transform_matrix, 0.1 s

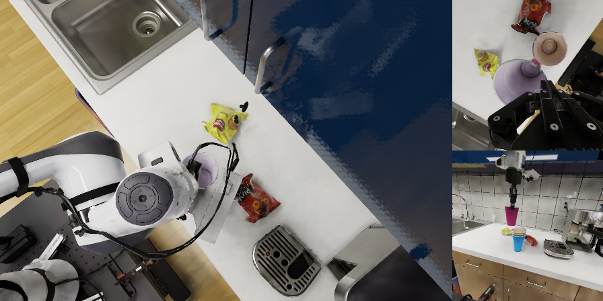R 460 -81 276, 18 10 -98, -88 -43 -20, 5. Camera 446 -221 1029, 17 20 -96, 75 -66 0
matrix: 0.442 -0.880 0.177 0.460 -0.897 -0.431 0.095 -0.081 -0.008 -0.201 -0.980 0.276; gripper: 0.005

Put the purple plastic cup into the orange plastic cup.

matrix: 0.410 -0.893 0.183 0.446 -0.912 -0.402 0.081 -0.110 0.001 -0.200 -0.980 0.277; gripper: 0.000
